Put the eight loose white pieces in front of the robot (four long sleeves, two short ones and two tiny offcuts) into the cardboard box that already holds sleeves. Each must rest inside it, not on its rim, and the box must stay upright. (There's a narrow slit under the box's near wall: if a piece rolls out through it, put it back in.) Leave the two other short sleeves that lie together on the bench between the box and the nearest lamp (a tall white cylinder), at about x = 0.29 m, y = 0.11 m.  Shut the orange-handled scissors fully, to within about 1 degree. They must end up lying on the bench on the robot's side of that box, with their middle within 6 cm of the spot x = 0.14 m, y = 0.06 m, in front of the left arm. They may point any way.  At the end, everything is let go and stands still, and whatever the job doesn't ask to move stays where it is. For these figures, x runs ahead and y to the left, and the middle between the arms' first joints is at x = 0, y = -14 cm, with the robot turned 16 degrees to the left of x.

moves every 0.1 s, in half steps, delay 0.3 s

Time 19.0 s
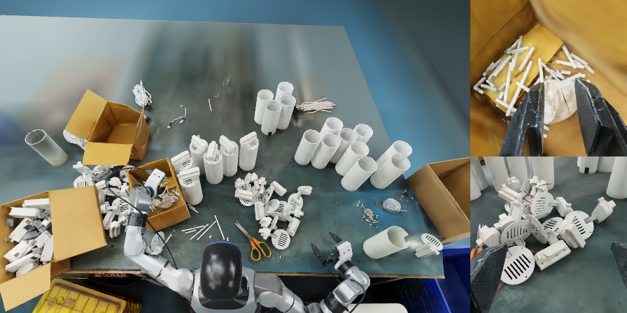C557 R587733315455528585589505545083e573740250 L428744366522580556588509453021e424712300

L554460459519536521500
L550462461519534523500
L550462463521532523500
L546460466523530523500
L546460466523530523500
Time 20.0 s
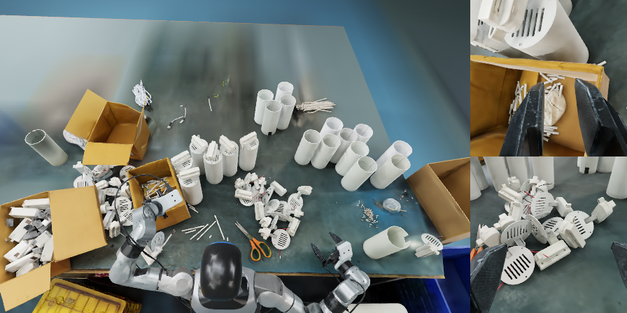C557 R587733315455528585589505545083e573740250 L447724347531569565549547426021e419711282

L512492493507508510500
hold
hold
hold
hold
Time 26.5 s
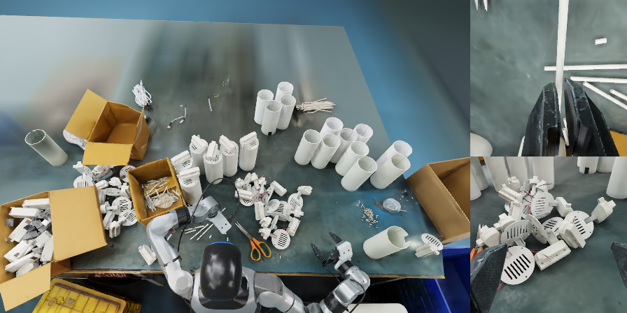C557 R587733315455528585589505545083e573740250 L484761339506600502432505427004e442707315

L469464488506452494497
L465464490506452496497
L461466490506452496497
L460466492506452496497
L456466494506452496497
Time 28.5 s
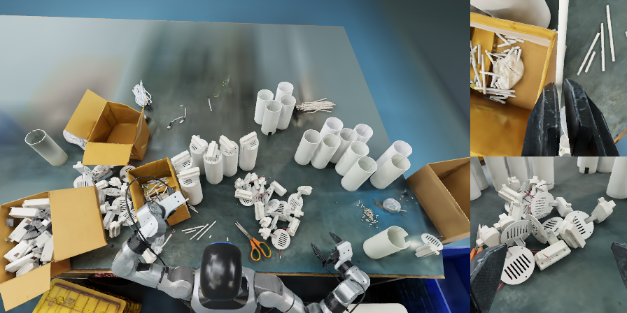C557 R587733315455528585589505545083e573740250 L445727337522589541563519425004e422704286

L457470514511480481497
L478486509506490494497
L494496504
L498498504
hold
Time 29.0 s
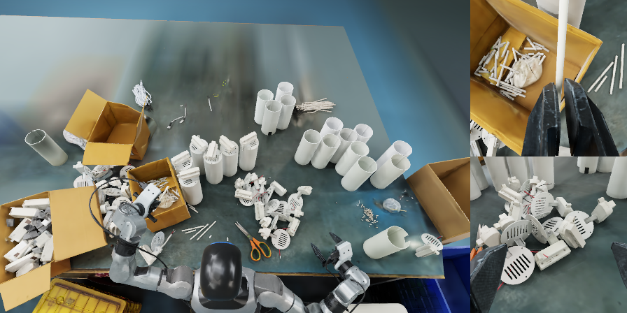C557 R587733315455528585589505545083e573740250 L433719340530578555581510442004e420707283

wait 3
L496504504498500504497e502498504
L489510517496496506497e505494512
L482520533495492510497e509490522
L473532552493488514497e514490535
L471544564491486517497e516492545
L468558574489486519497e521498555
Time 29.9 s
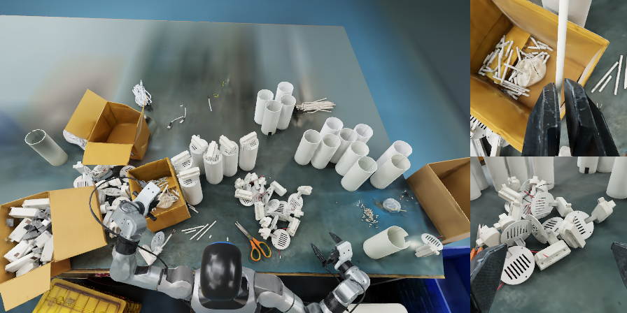C557 R587733315455528585589505545083e573740250 L432720342526579555582512444004e421706285

L464570578491484521497e523506561
L462584578491484521497e523518563
L462596572493484518497e523530563
L463604564495484518497e523540559
L465606550495484516497e521548549
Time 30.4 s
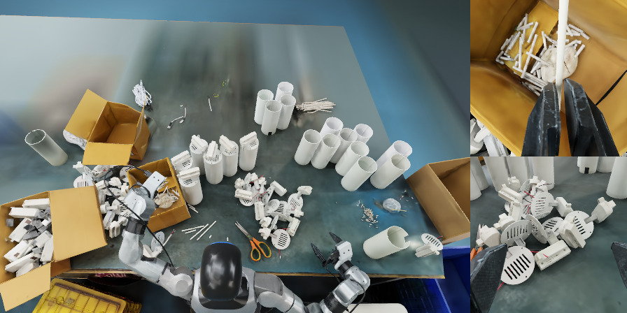C557 R587733315455528585589505545083e573740250 L425734357505588548585522451004e425706297

L472602538497486512497e520548541
L473588525499488510497e516544531
L475566515500490508497e511536519
L482538509500492504497e507522512
L490510505e502508504
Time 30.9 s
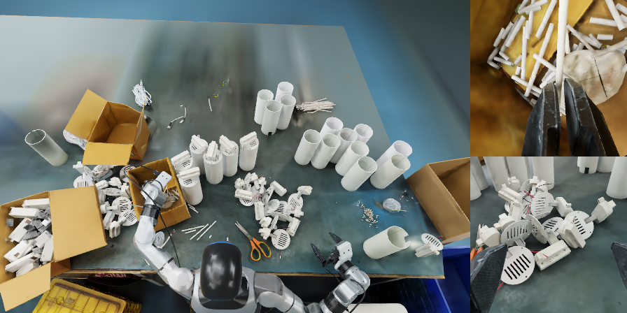C557 R587733315455528585589505545083e573740250 L420760368488591539584530455004e431716310

L492496502
L494492500
L494494498
L494494500
L496492500
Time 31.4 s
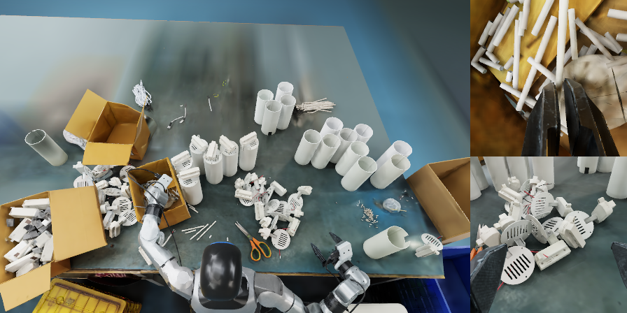C557 R587733315455528585589505545083e573740250 L418768370484591538585532458005e432721312

L496494498
L498494500
L500496500
hold
hold
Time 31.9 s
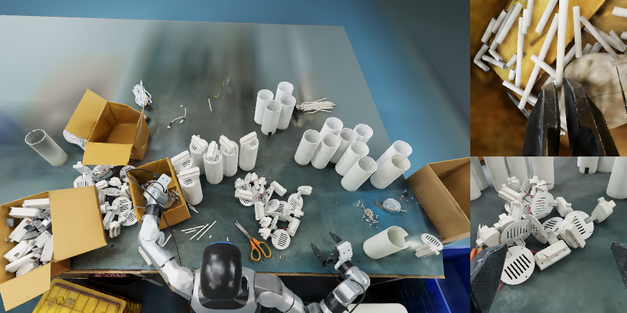C557 R587733315455528585589505545083e573740250 L417768370484591538585532459005e432720312

hold
L500500500500500500521
L500500500500500500521
L500500500500500500514
hold
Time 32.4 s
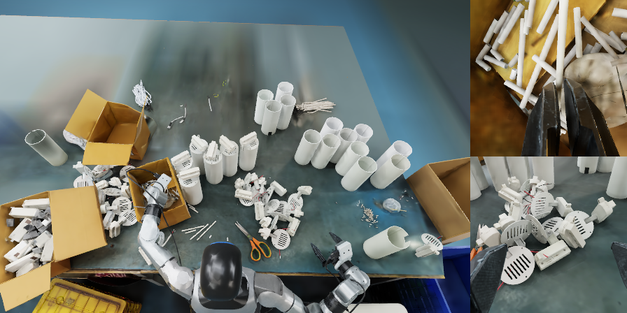C557 R587733315455528585589505545083e573740250 L417767370484591538585533459007e432720312

hold
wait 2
L510452497508508492500
L520404495513514483500
L535380480517524479500
L540388464515530483500
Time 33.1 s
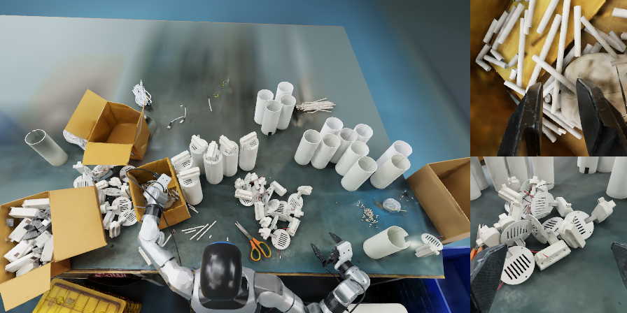C557 R587733315455528585589505545083e573740250 L417766370485591539585532459023e431719311

L549404445515536487500
L563416437514542493500
L575430432514546499500
L577436434516546505500
L577440436521546511500
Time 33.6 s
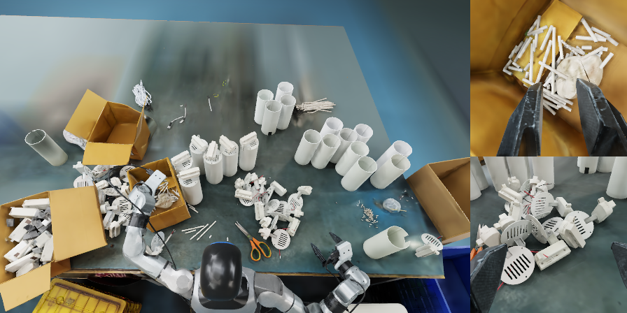C557 R587733315455528585589505545083e573740250 L423741363506585553582526449023e424710298

L573438438523544513500
L569438438525542515500
L565440438525538517500
L540462462517524513500
L517486485506512508500
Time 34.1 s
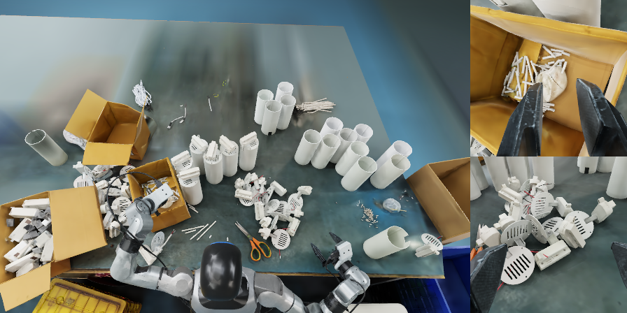C557 R587733315455528585589505545083e573740250 L437726348522576561562537431024e419710284

hold
hold
L498500504
L498502504
hold
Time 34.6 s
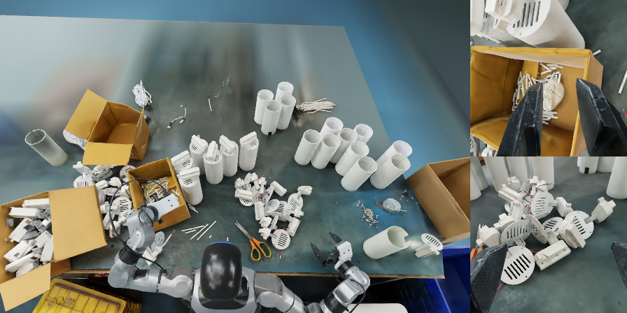C557 R587733315455528585589505545083e573740250 L443720342528572564549546426024e418711280

hold
hold
hold
L504500504500502502500e500498504
L517506509498508508500e503494512
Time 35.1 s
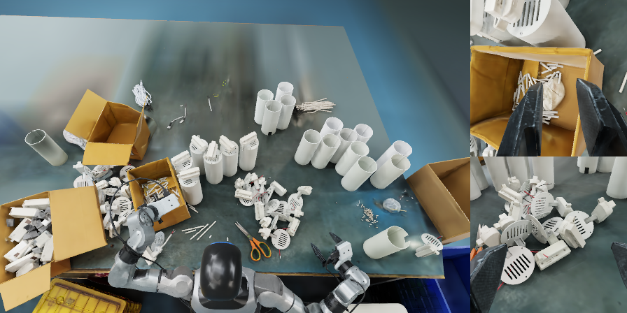C557 R587733315455528585589505545083e573740250 L443720342527572564549547426023e418710281

L533514516497520518500e507488526
L549524521495532528500e512484539
L565536525494544536500e519482551
L579548524492554542500e525480561
L591560517490564547500e534482568
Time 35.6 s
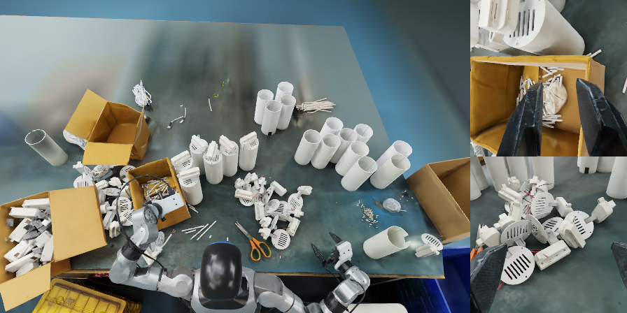C557 R587733315455528585589505545083e573740250 L447721344527575561539549422023e420709284

L596576507487572549500e542488574
L600590493485578549500e548496578
L601596479485584549500e556504577
L596602461484586545500e562512573
L585600447484588543500e564518565
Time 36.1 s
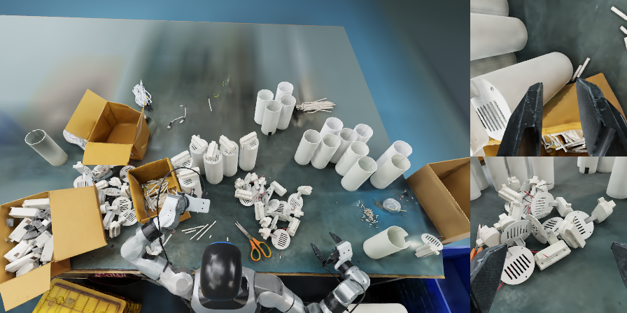C557 R587733315455528585589505545083e573740250 L468734349524588541481546413024e427706299

L573598436484588539500e565524557
L560590431484584535500e565528549
L546580429486576529500e560528539
L534566432487568523500e554526529
L523552441489558519500e543522520
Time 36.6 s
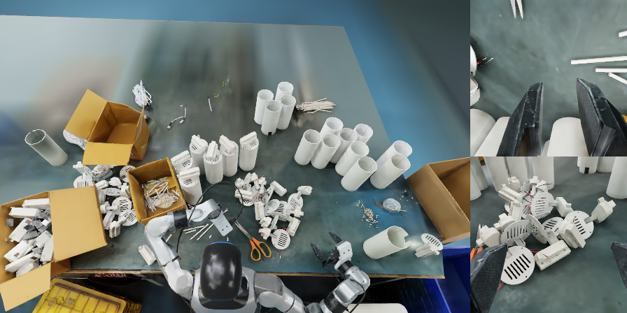C557 R587733315455528585589505545083e573740250 L491757339512598514417518447024e442710316

L514538455491544515500e533518514
L505522474495526510500e520510507
L497508488498510506500e506502502
L494500496
L494498498
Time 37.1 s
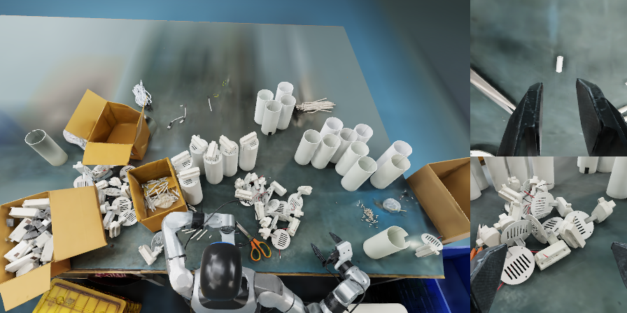C557 R587733315455528585589505545083e573740250 L500771326501600501401501490024e453716322

L494498498
L494498498
L496498498
L496498498
hold
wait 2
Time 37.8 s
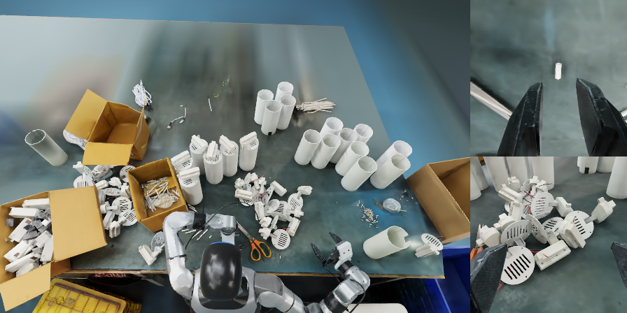C557 R587733315455528585589505545083e573740250 L500772325500600500400500493024e454716322

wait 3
L502510502
L502520504
L502524504
L502522506
L502520504
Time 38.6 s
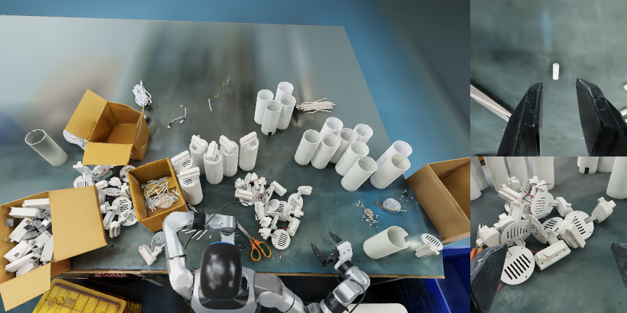C557 R587733315455528585589505545083e573740250 L500772325499600500400499493024e454716322

L502518502e506498502
L502516502e506496500
L502514502
L502510500500500498483
L502506500500502498483
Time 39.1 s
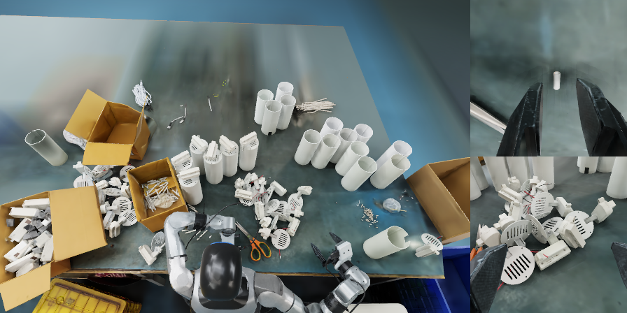C557 R587733315455528585589505545083e573740250 L500776325499600500400499493024e455718323

L502504500500502498492
hold
hold
hold
L500478500
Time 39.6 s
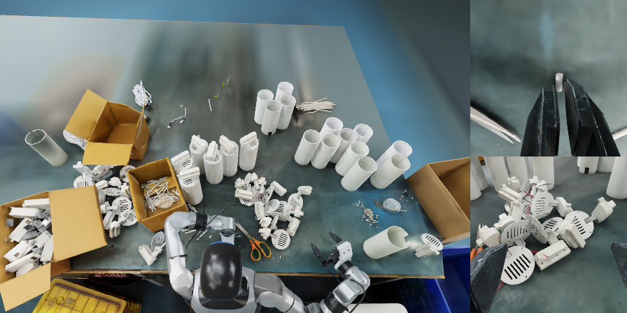C557 R587733315455528585589505545083e573740250 L500777326499600500400499493005e455717322

L500454500
L489444491492484498500
L479450477484470495500
L470456470480458493500
L470458468480458493500
L474460465482458495500e463466474
L474462465484456497500e466464470
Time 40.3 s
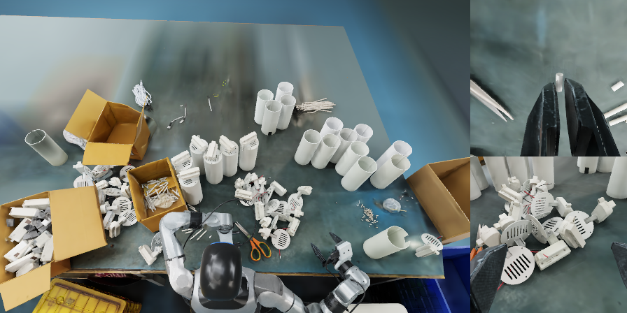C557 R587733315455528585589505545083e573740250 L496769325502600496402501481005e450713320

L474468465486454499500
L472476467486452499500
L477478473492452498500
L481478477494452498500
L481482483496452500500
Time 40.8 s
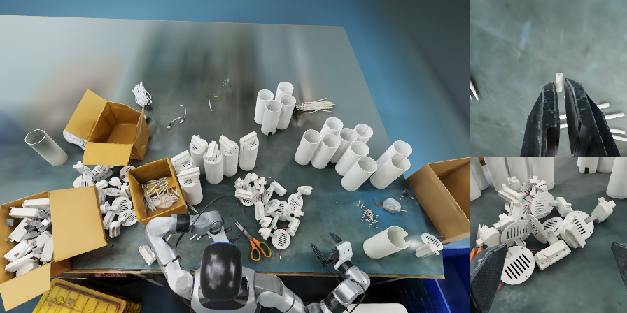C557 R587733315455528585589505545083e573740250 L489761319508599487414500449005e441707314

L479484489498452500500
L480484495500450500500
L480484499500450500500
L478484503502450500500
L476482509502452500500
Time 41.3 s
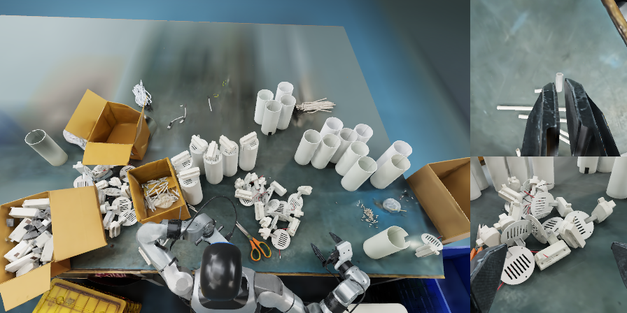C557 R587733315455528585589505545083e573740250 L484757316514598489438500421005e436703309

L475480513502452500500
L473478517502452498500
L473474521502450496500
L471472524502450494500
L469468526502450492500
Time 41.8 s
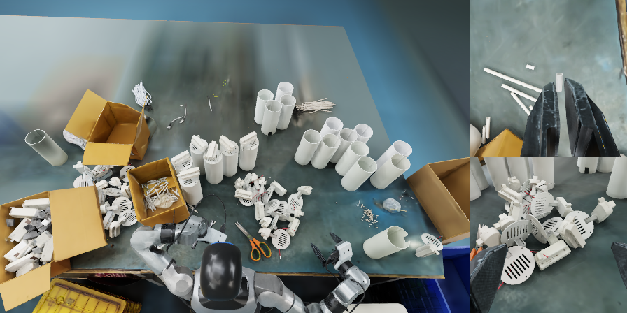C557 R587733315455528585589505545083e573740250 L478753317516599498470503405005e433701304

L467466528503450488500
L466464530503452486500
L464462530503454484500
L460460532503456480500
L458460530503458478500
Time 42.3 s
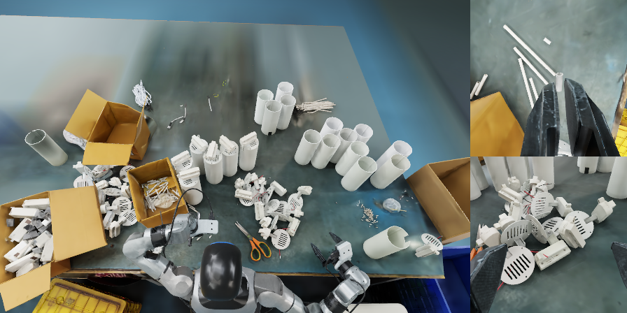C557 R587733315455528585589505545083e573740250 L471747322521597509507507401005e428701298

L454458534505458476500
L452458533505460474500
L448454531506462470500
L447454529506466470500
L445450527508468468500
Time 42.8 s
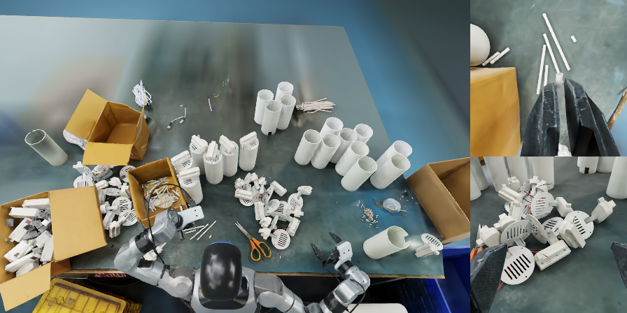C557 R587733315455528585589505545083e573740250 L462738327533592521541506409005e423704289

L443448525510470467500
L437448521510470465500
L435450517510472465500
L456468510507482478500
L480484507504492492500
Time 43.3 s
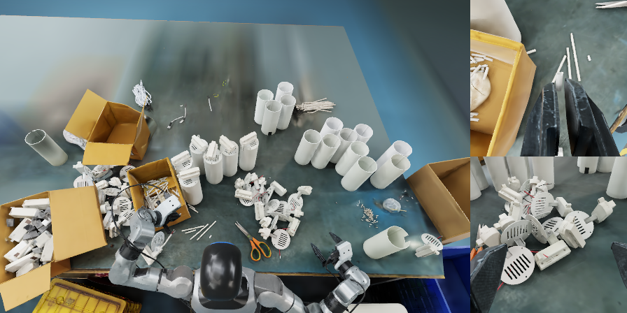C557 R587733315455528585589505545083e573740250 L450729332548580537564497423005e419709282

L498496502
hold
hold
hold
hold
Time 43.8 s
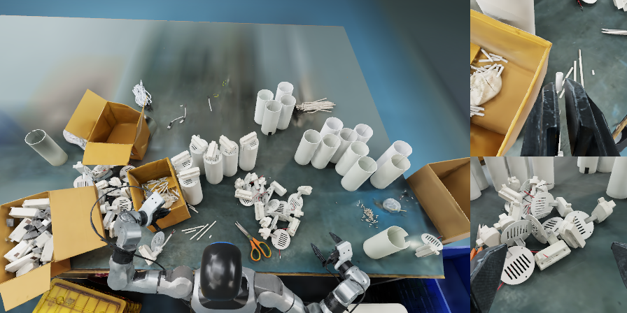C557 R587733315455528585589505545083e573740250 L443724333553571546571492430005e418712279

hold
hold
L498500506e500498502
L493504520500496502500e503494510
L484510541498490504500e505488522
L477518561494484506500e510484536
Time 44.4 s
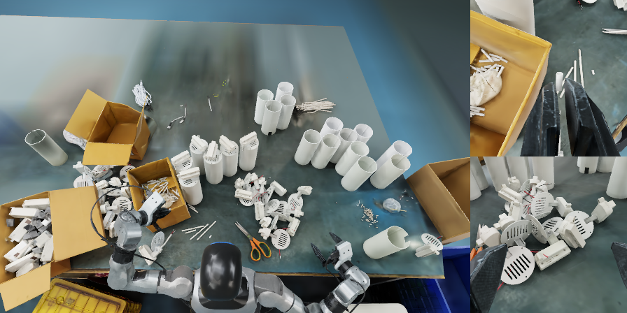C557 R587733315455528585589505545083e573740250 L443724333553572545571492430005e418711280

L472526578494482506500e515484547
L467534592496478506500e517488557
L463544600498474508500e521496563
L461558602499470510500e526504569
L457574600497468510500e528516571
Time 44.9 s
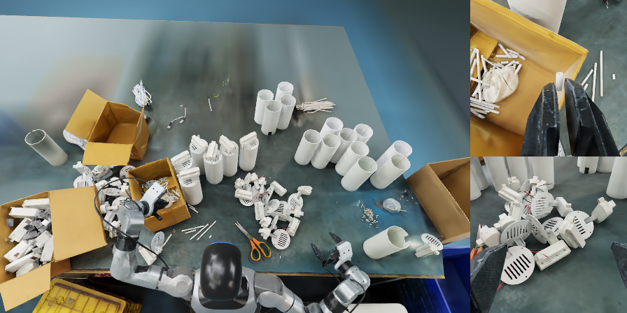C557 R587733315455528585589505545083e573740250 L439728345544577547578493438005e420709287

L453586593497468510500e530526569
L452594581497468512500e529534563
L453594565499468514500e529540553
L454590548499470512500e524542543
L458576532499474510500e520538531
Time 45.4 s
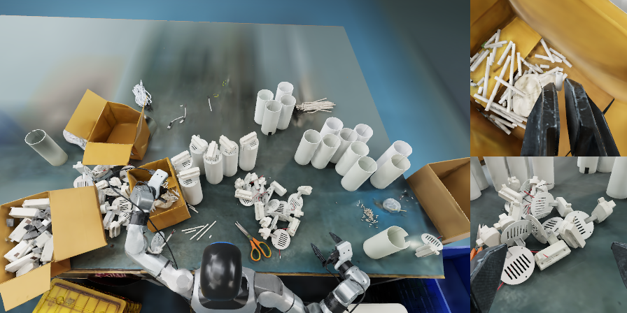C557 R587733315455528585589505545083e573740250 L431747366525585547589499455005e427712303

L465556522500480508500e515530521
L475532513502486506500e507518510
L484510507504492504500e500506502
L492496504
L498492502
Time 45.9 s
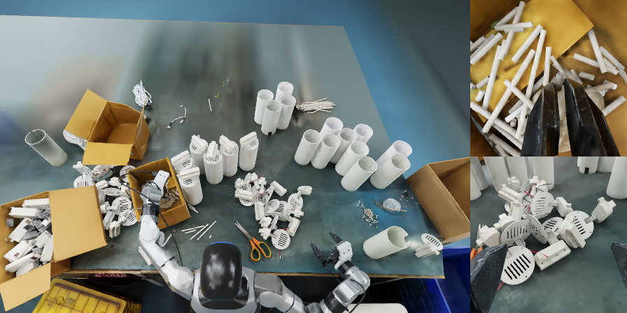C557 R587733315455528585589505545083e573740250 L425767373508588546595507471005e433720312

L496494500
L496494500
L494494500
L496494500
L498494502
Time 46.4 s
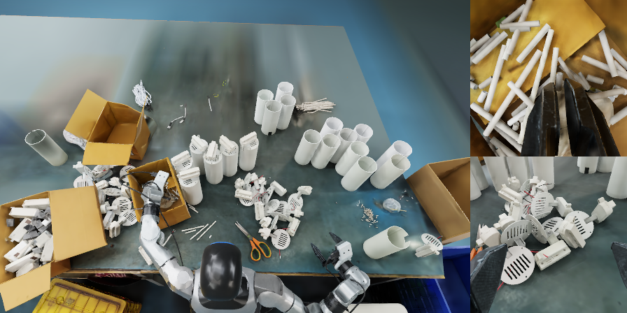C557 R587733315455528585589505545083e573740250 L424768374506588547596508473005e433721313

L500496502
hold
hold
hold
hold
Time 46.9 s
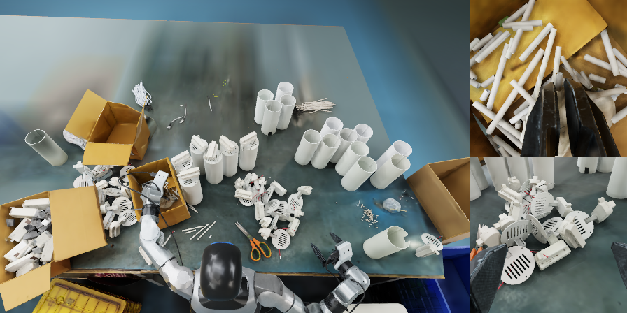C557 R587733315455528585589505545083e573740250 L424768374506588548596508473005e433721313

L500498500500500498520
L500500500500500500520
L498500500500500500512
hold
hold
hold
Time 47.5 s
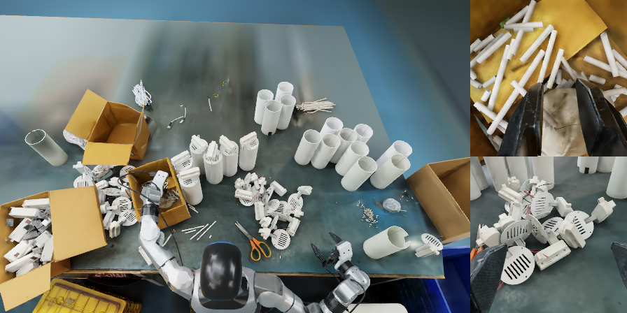C557 R587733315455528585589505545083e573740250 L424767374506588548596508473023e433721312

hold
L512468497508514496500
L526434497516528491500
L538412490520538491500
L541412484522542491500
L539420472522542493500
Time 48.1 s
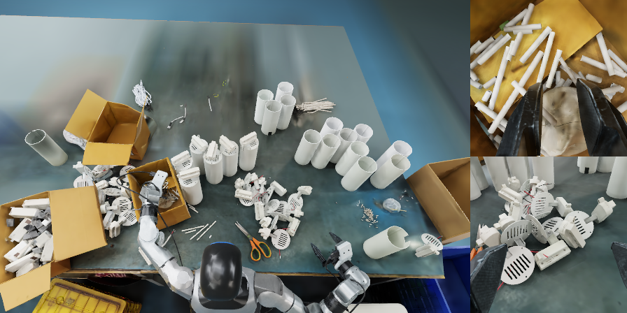C557 R587733315455528585589505545083e573740250 L424764374510586550595506470024e431720311

L538424466522544495500
L546428460522546497500
L550432457524546497500
L554440453524544499500
L558444453524544501500
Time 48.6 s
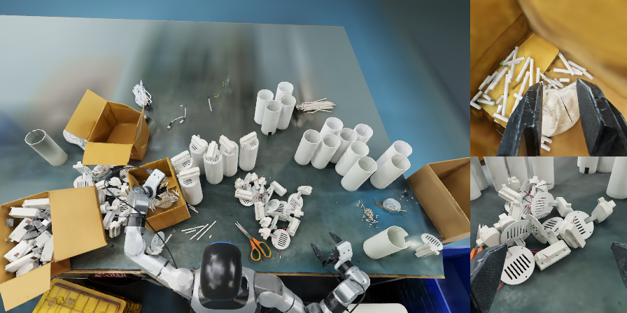C557 R587733315455528585589505545083e573740250 L429746369530576558584507446024e424714300

L564444453526546503500
L564446455526544503500
L564444455528542503500
L564444455530542502500
L566442454532542504500
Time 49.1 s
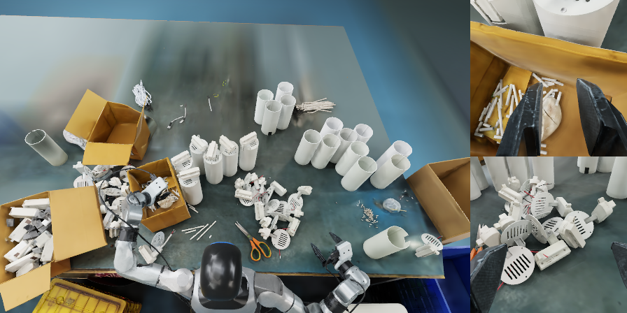C557 R587733315455528585589505545083e573740250 L437734359548566557564518425024e419713289

L566444454532540504500
L546462470520528501500
L525482485508514500500
L510492495
L508494498
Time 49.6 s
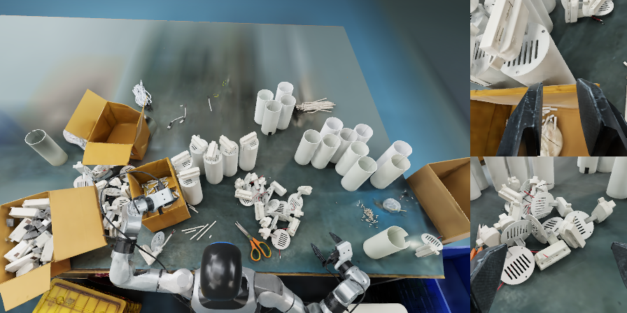C557 R587733315455528585589505545083e573740250 L448723350562556555541537417024e418713282

L508496498
L506496498
L504498498
hold
hold
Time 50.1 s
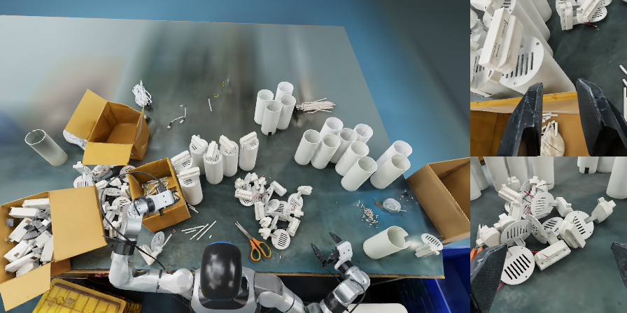C557 R587733315455528585589505545083e573740250 L450722349564554554538539416024e418713281

hold
L504504502500502502500e500500502
L514510501503510510500e500500508
L526518501507520520500e503500516
L540532500512534533500e503500526
L550542495516546541500e506500534
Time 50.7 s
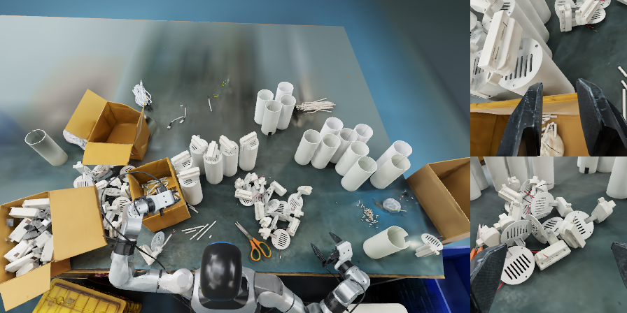C557 R587733315455528585589505545083e573740250 L450722349565554554537539416024e418713281

L559552489519556549500e508502542
L565564479521566555500e510504546
L564576469523576559500e513508549
L562582459527586561500e517512553
L551588451527594561500e519518553
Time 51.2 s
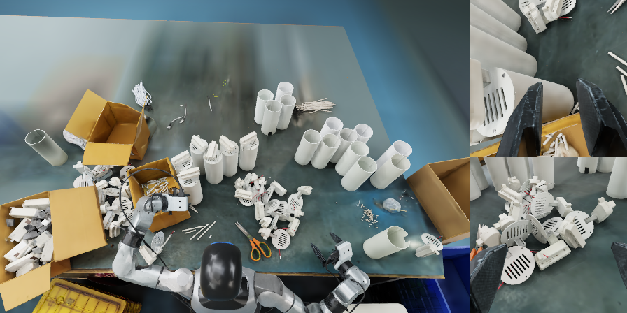C557 R587733315455528585589505545083e573740250 L462730348564567537498550413024e419713288

L541590446529598559500e523522553
L529590446529600557500e525524551
L517588449531600554500e527526547
L508582456533600550500e528530545
L496574462532594544500e526532537
